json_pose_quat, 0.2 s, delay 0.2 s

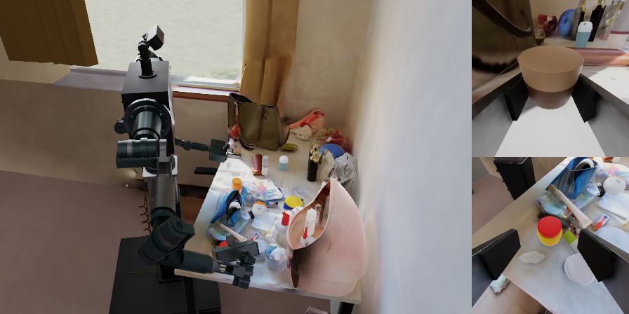R 252 -418 86, -14 76 -64, 99 17 -1, 69. L 391 307 20, 96 -9 -26, -10 -100 0, 44. Camera 149 -1369 1162, 11 82 -56, 99 -14 0
{"right": {"position": [0.252, -0.418, 0.086], "rotation": [0.326, -0.584, -0.693, -0.271], "gripper": 0.069}, "left": {"position": [0.391, 0.307, 0.020], "rotation": [0.027, 0.794, -0.039, 0.606], "gripper": 0.044}}

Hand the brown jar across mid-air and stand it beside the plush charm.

{"left": {"position": [0.392, 0.306, 0.020], "rotation": [0.024, 0.794, -0.040, 0.606], "gripper": 0.040}}
